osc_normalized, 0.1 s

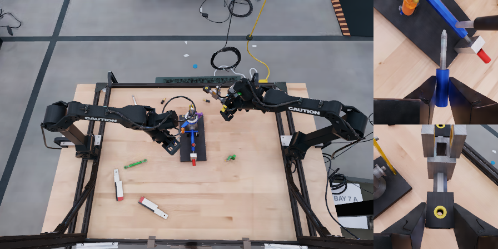R 194 -156 146, 44 50 -75, 75 -66 0, 25. L 8 81 136, -6 -39 -92, -71 -63 31, 11. Camera -300 -2 1023, 40 2 -92, 1 -100 -2

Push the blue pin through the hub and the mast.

[-0.076, 0.055, 0.084, 0.002, -0.004, 0.012, 1.00, 0.087, -0.050, 0.077, -0.046, 0.043, 0.052, 1.00]
